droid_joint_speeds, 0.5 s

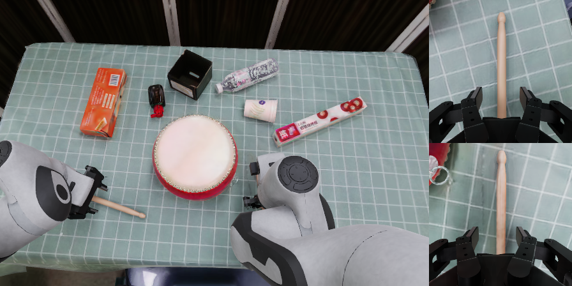R joints 29 0 -13 -164 1 164 -42, 344 -151 51, 1 0 -100, 22 -97 0, 53. L joints -11 -2 24 -164 -23 155 94, 321 310 52, -4 -20 -98, -97 24 -1, 53. Camera 207 -16 859, 35 2 -94, 7 -100 1

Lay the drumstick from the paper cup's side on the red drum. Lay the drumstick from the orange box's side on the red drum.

[0.00, 0.13, 0.02, 0.02, 0.15, 0.11, -0.13, 0.38, -0.06, 0.14, -0.02, 0.02, -0.27, 0.07, 0.19, 0.38]
